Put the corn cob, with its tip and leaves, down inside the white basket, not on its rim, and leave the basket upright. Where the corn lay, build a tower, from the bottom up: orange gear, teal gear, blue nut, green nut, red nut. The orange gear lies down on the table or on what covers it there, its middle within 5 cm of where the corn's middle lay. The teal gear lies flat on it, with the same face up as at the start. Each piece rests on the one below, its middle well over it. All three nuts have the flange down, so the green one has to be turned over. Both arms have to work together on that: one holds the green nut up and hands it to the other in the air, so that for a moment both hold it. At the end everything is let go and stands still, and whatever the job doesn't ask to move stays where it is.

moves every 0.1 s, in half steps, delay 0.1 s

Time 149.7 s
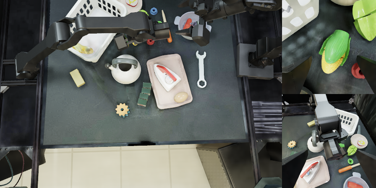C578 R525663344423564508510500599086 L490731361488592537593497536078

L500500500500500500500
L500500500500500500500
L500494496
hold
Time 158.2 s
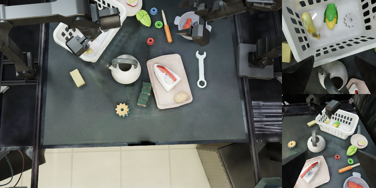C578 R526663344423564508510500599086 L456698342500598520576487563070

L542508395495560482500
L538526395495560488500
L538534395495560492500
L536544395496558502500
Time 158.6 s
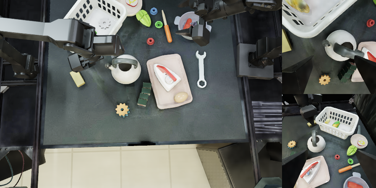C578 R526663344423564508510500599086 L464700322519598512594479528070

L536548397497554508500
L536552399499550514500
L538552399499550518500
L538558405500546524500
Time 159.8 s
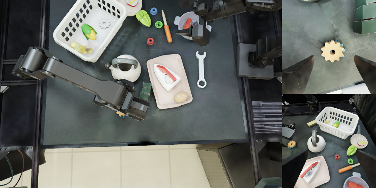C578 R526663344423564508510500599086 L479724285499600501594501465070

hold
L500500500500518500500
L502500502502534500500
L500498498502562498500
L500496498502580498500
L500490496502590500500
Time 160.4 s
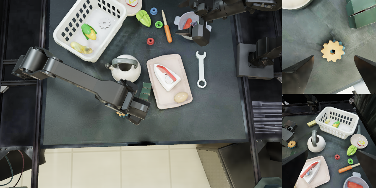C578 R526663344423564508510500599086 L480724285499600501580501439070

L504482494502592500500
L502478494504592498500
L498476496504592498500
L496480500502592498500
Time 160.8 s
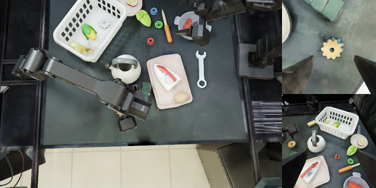C578 R526663344423564508510500599086 L481720283500600501520501402070

L496482504502592500500
L496500504502590500500
L496514502502588500500
L496530500502570500500
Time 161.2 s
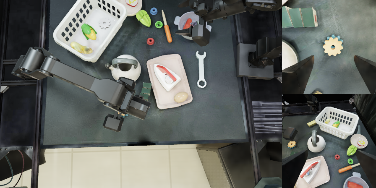C578 R526663344423564508510500599086 L480719283499600501465501406070

L500534500502552498500
L500520500502526498500
L500506500500508500500
hold
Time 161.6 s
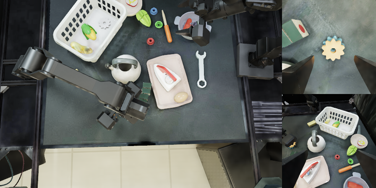C578 R526663344423564508510500599086 L480724283500600501438500422070

hold
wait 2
L502522500
L502542496
L500546498
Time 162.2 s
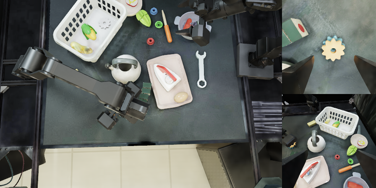C578 R526663344423564508510500599086 L480728283500600501438500422070

L502540498
L502526500
L500520500
L500510500500498500460
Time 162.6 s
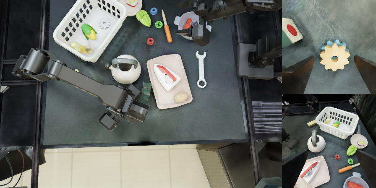C578 R526663344423564508510500599086 L480733283500600501438500422070

L500504500500498500460
L500502500500500500460
L500502500500500500460
L498502500500500500460
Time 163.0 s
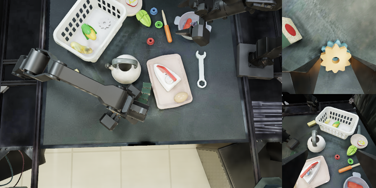C578 R526663344423564508510500599086 L480734283500600501439500421046

L500500500500500500460
hold
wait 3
L500482502497500490490
L502462504492498479490
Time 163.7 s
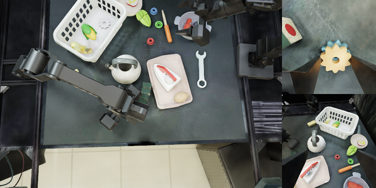C578 R526663344423564508510500599086 L480734283501600500439501421046

L506432529489494467490
L510412553489492463490
L510402575494488469490
L511404585498486478490
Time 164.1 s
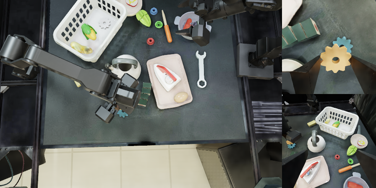C578 R526663344423564508510500599086 L483717291525597493444508418046

L510408595499484486490
L512410601501482490490
L512422607504480496490
L511432613504480500490
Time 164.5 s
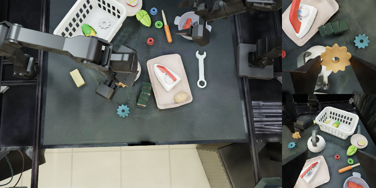C578 R526663344423564508510500599086 L485701309532595497454512412046

L514456622504478506490
L514474626503476512490
L514510622500476520490
L515536618500478524490
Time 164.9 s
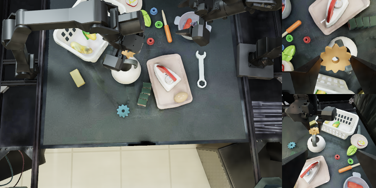C578 R526663344423564508510500599086 L489693336524597504470512405046

L514572599496484528490
L511594583496488528490
L509610561494492524490
L508614551494494520490
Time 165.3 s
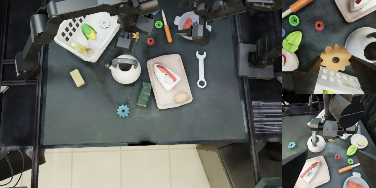C578 R526663344423564508510500599086 L491709353507600503477505403046

L507592535495496512490
L506570525498496506490
L503534512
L502512502
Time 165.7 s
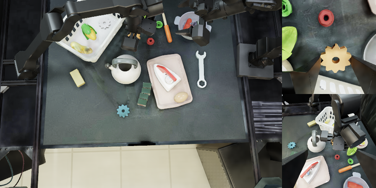C578 R526663344423564508510500599086 L491726359500600501480501402046

hold
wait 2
L500516502
L498534506
L498540504
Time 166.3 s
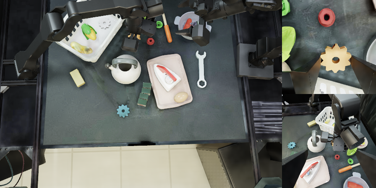C578 R526663344423564508510500599086 L491730360500600501480501402046

L500534502
L500524502
L500518500
L500512500
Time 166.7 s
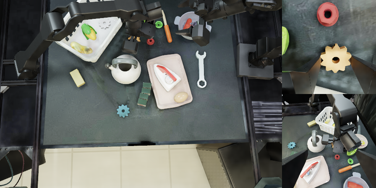C578 R526663344423564508510500599086 L491735360500600501480501402046

L498512500
L498506500500500502521
L500502500500500502521
L500500500500500500520
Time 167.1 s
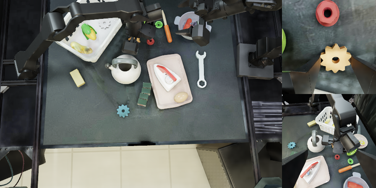C578 R526663344423564508510500599086 L491736360499600501480501402056

hold
hold
hold
hold
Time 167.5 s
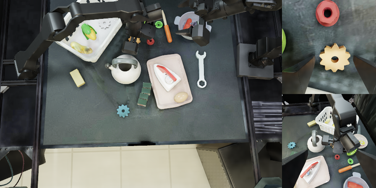C578 R526663344423564508510500599086 L491736360499600501480501402066

L498478498
L498452496502500496500
L499414486503500492500
L494390475503498490500
L496382454503498486507
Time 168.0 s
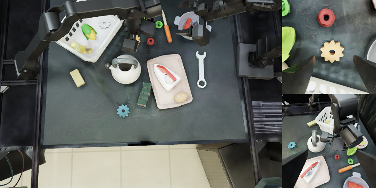C578 R526663344423564508510500599086 L491721358504600502480503402066

L497386438503498484507
L509406412501500482500
L516420397499500482500
L527452382495502484500
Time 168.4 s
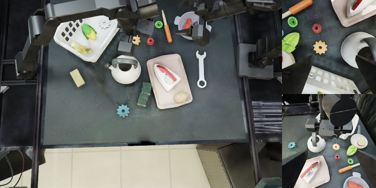C578 R526663344423564508510500599086 L493701342515599504481506402073

L534474376495502486500
L516498373493500491500
L494512371492500497500
L464526377491500507500
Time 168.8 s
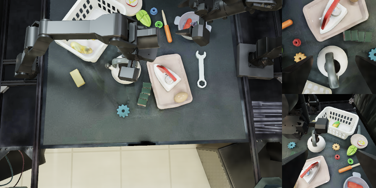C578 R526663344423564508510500599086 L496699319522598500481505402073

L443534385493500511500
L442550393497500518500
L448564398500500522500
L465582411502500522500
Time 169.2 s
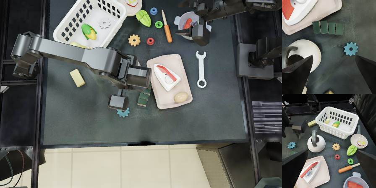C578 R526663344423564508510500599086 L485708294511599498481500402073

L478598424504500520500
L492584447503500514500
L497566464501500510500
L499532484
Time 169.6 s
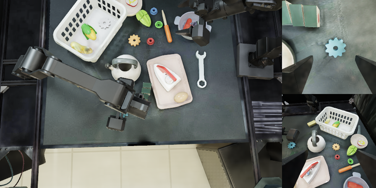C578 R526663344423564508510500599086 L481723283501600501481501402073

L498512496
hold
hold
hold
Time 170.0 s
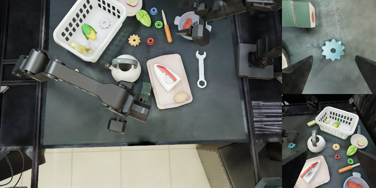C578 R526663344423564508510500599086 L481726282499600501481500402073

hold
L502520498
L502542498
L500546500
L500538500
L500526500
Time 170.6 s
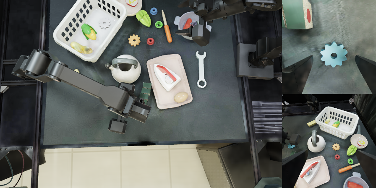C578 R526663344423564508510500599086 L481733282499600501481500402073

L500520500
L500512500500500500460
L500506500500500500460
L500500500500500500460
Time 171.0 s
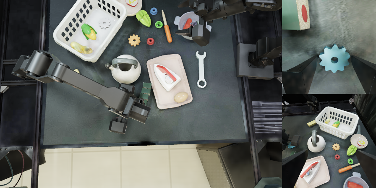C578 R526663344423564508510500599086 L481736282499600500481500402052

L500500500500500500460
L500500500500500500460
L500500500500500500460
hold
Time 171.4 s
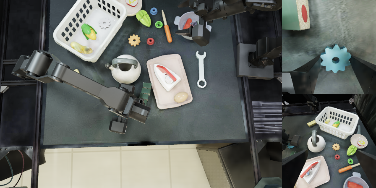C578 R526663344423564508510500599086 L481736282499600500481500402046

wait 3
L500476504
L500450506500500496490
L504414528499502490490
L502394550497502488490
L504390581499504488490
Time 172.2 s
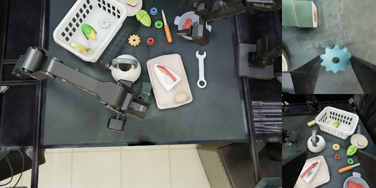C578 R526663344423564508510500599086 L482721287504600499480500402046

L506398597501504488490
L505410609503506490490
L507416615503506490490
L508434623505506492490
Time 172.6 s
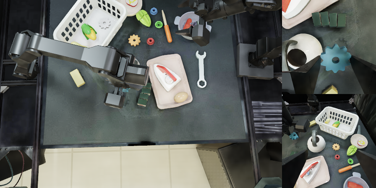C578 R526663344423564508510500599086 L484702307511599499477502403046

L510450629506506494490
L509486633508508501490
L509514637507508507490
L510546629505508512490
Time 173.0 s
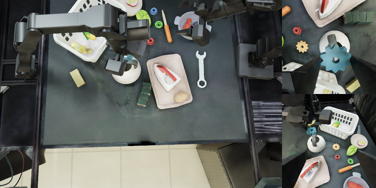C578 R526663344423564508510500599086 L486697330513599501473505404046

L510564621503508514490
L510588601501508516490
L509600589499508514490
L507586563497506510490
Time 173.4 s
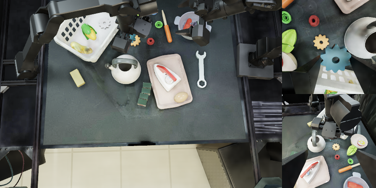C578 R526663344423564508510500599086 L488714355502600501466502406046

L505568543498504506490
L503534518
L502512504
hold
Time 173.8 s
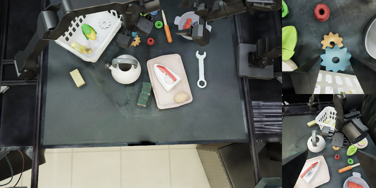C578 R526663344423564508510500599086 L488723360499600500465500406046

hold
hold
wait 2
L510516501
L520534500
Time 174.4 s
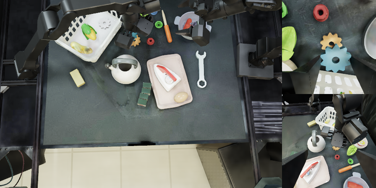C578 R526663344423564508510500599086 L489724360499600500465500406046

L518540499
L512538499
L506528500
L502522500
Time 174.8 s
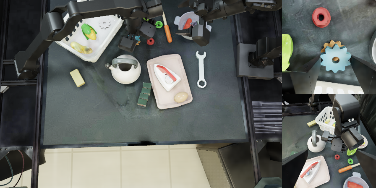C578 R526663344423564508510500599086 L491731360499600500464500407046

L500516500
L500512500
L500506500500500500521
L500502500500500500521
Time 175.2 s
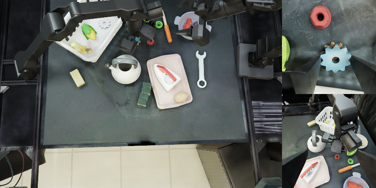C578 R526663344423564508510500599086 L491734360499600500464500407046

L500502500500500500520
hold
hold
hold
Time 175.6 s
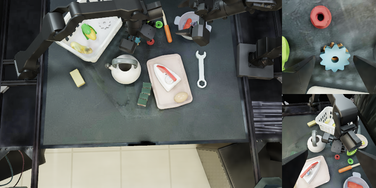C578 R526663344423564508510500599086 L491734360499600500464500407066

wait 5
R495518514504498494461 L496476498
R492536529509496487461 L496454496500498498500
R486562553514490477475 L484426475505496486500
R481578565518486471500 L470410453506494478500
R478588574516482469510 L456406444506490470500
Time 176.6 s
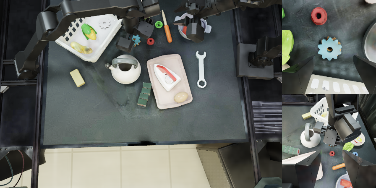C578 R524672351431572509505492600044 L489723357504600502466503406066

R476588576514480469500 L448406446507488466500
R476588578508478471500 L430416474505478466500
R476590576506476472500 L420424500503472466500
R476590576502474474500 L416442525503464468500
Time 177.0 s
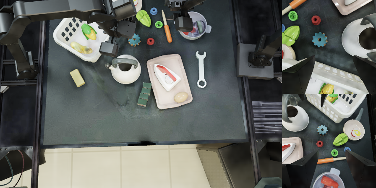C578 R520690367446584507489485598048 L478704349526596508479513403066

R476590576500472476500 L417454538503462468500
R476590576498470478500 L436476529502468472500
R476590578496470480500 L457494513502478476500
R476586576493470483500 L482502503501490486500
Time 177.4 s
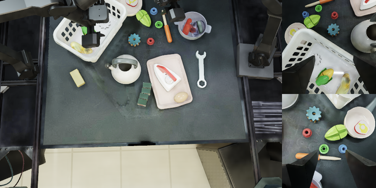C578 R515709382461592496467490594048 L463696355543589518506517402066

R476584572491470487500 L494502502500496496500
R481564557491476491500
R487546541492482495500
R492522519496492498500
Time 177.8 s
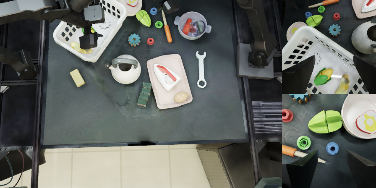C578 R512726396471594483449500586048 L462696355546587519509517402066

R498508506
hold
hold
hold
